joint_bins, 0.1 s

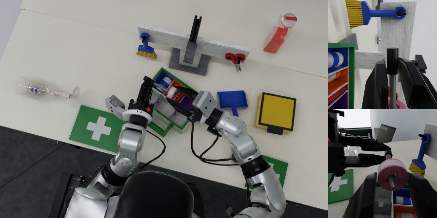R joints -47 -41 38 -1 52 7 31, 319 32 158, 30 95 -4, 95 -30 -1, 31. L joints -16 8 -22 -35 -77 -25 54, 332 104 157, 98 2 -18, 18 1 98, 13. Camera 74 -2 940, 25 6 -97, 24 -97 0

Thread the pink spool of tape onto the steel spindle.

126 131 129 130 127 128 127 0 128 128 128 128 128 128 128 0
